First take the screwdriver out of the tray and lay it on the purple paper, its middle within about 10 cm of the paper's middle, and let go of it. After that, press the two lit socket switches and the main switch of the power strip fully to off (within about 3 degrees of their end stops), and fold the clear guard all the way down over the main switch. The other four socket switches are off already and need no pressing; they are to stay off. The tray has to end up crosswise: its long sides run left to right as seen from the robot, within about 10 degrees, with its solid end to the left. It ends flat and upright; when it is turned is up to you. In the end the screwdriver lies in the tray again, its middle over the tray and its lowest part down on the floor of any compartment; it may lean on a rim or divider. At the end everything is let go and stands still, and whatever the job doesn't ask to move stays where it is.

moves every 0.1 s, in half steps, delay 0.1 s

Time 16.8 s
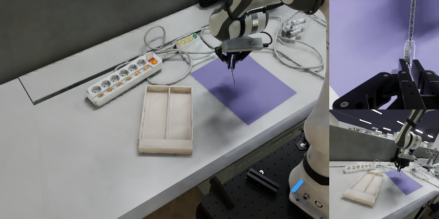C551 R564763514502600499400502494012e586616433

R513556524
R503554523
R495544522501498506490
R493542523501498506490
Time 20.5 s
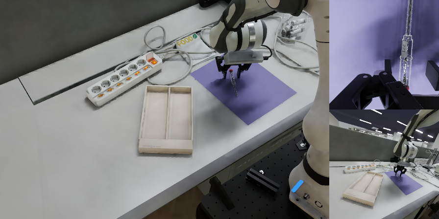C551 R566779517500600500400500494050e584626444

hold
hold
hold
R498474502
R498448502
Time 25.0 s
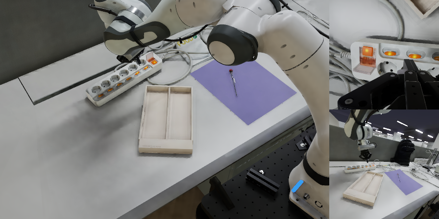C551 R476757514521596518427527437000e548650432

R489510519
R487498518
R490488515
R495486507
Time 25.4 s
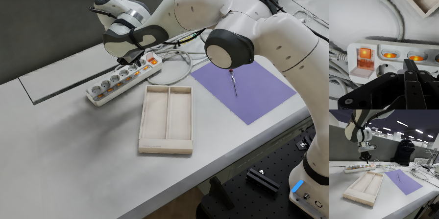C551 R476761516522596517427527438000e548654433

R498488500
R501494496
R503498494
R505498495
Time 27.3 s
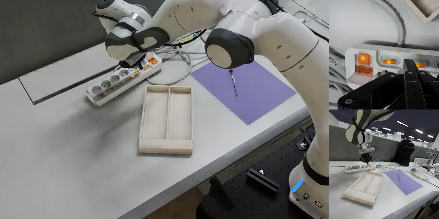C551 R478765514522596516427528437000e548654434

R489526505
R487528506
R487532506
R487536508
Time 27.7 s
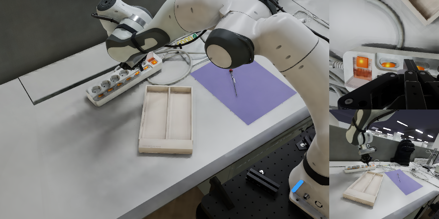C551 R478766514522596516427528437000e548654434

R487532508
R487526508
R484520510
R484516510
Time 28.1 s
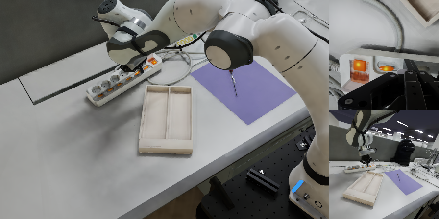C551 R478768514523596516427528437000e547655434

R484514510
R484514510
R487514508
R489510509
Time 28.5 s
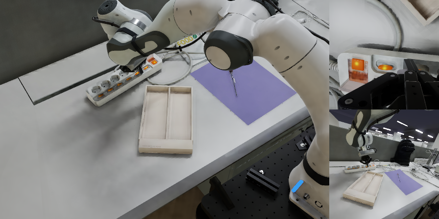C551 R477769514522596517427527437000e547656434

R491508507
R491508507
R495508505
R499508504
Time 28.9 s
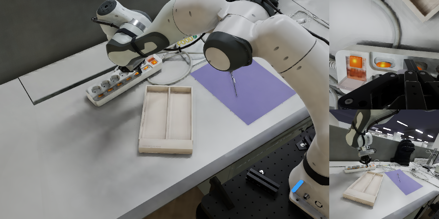C551 R476769514521596518427527437000e547656434

R502508502
R504506503
R506506501
R506506501
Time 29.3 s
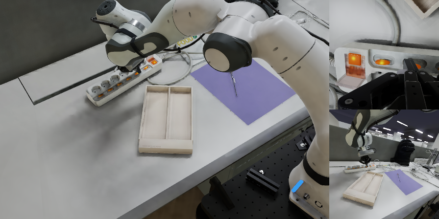C551 R475769515520596518427527437000e547657434

R506506501
R506506501
R506506501
R506506499
R510506501
R514506504
R515506506
R515506506
R514506504
R510504501
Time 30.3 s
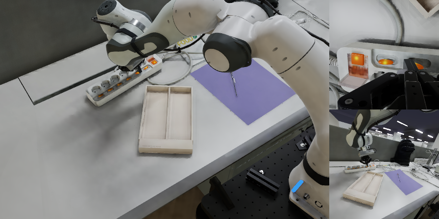C551 R476769516521596519427528438000e547657434

R508496497
R509488495
R511478495
R511468493
R511458493
R509450493
R509446495
R508444497
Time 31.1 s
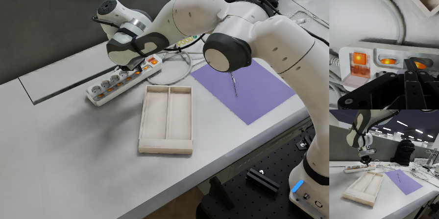C551 R476769517521596519427528438000e547657434

R522454505
R533464511
R539472513
R537476511494500499500
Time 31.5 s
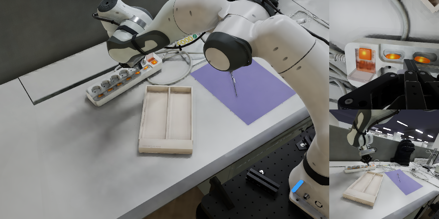C551 R477767519521596520426529439000e547657435

R535478507494498499500
R532480504494496499500
R528482502494496499500
R528484502494496499500
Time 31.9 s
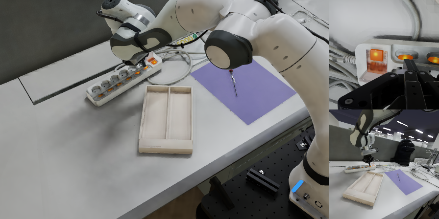C551 R480767522521596519425529440000e548657436

R526484502494496499500
R526486504494496499500
R520484501494494501500
R517482496496494501500
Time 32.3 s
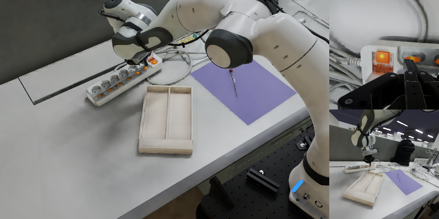C551 R482768523522596519425529440000e549657437

R513482494496494501500
R513480492496496501500
R513480492494496499500
R513478492494496499500
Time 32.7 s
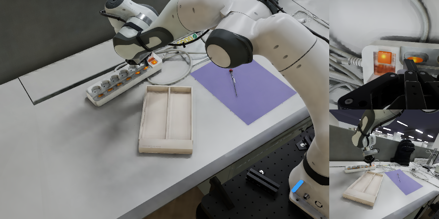C551 R483768524522596519426529440000e549657437

R513478492496496499500
R512480489
R512484487
R508492487
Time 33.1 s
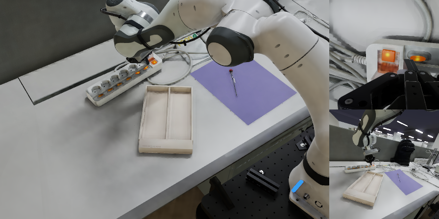C551 R483766524521596519427529438000e550655437

R504498488
R499504492
R498506498
R498506502
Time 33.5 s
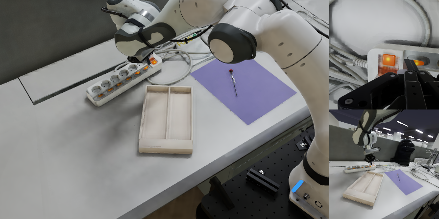C551 R485765522522596518427528438000e550652436

R497504506
R495502505
R495502505
R495502505
R494502503
R495502503
R495502503
R495502503
R497502504
R495508503
R496514501
R495514503
R496518501
R497520504
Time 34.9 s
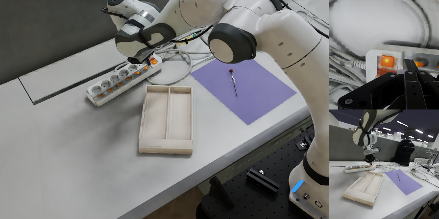C551 R485766522522596518427528438000e550653436

R495522503
R495524503
R495520503
R495514503
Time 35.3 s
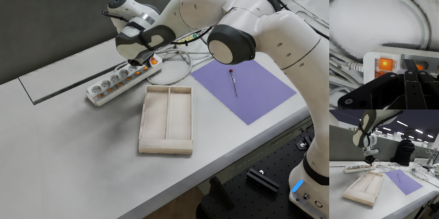C551 R485768522522596518427528437000e550654437

R495508505
R497508504
R495508503
R497508504
R497508504
R497508504
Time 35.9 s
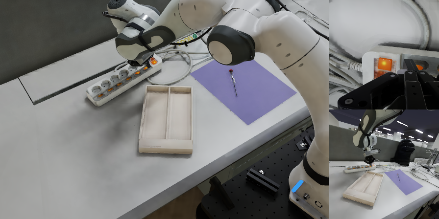C551 R484769522521596518427528437000e550654437

R500508502
R502508500
R502508500
R504508499
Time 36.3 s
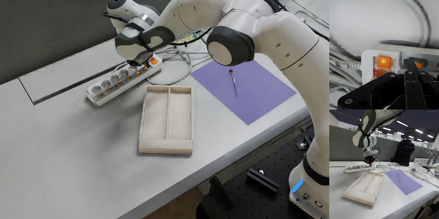C551 R484769522521596518427528438000e550655437

R504508499
R504506499
R504506499
R504506499
R504506499
R506506501
R510506503
R511506506
R511506506
R508504503
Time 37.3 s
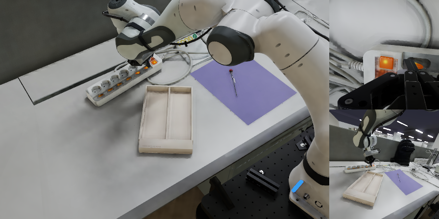C551 R484769523521596518426528438000e550655437

R504502499
R505496497
R506488497
R507478495
R507468495
R507458495
R507448495
R506444497
R506442497
R519452507
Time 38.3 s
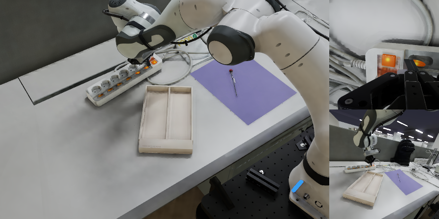C551 R484768524521596518426528439000e550655437

R529462512
R534470515
R533472513
R529474510
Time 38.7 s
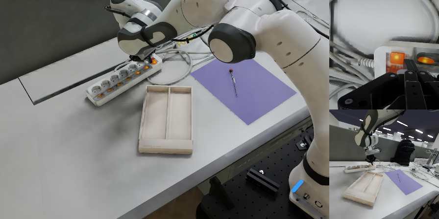C551 R487767526521596518425528440000e551654438

R523474507
R522476505498494498500
R522478505498494498500
R522480505
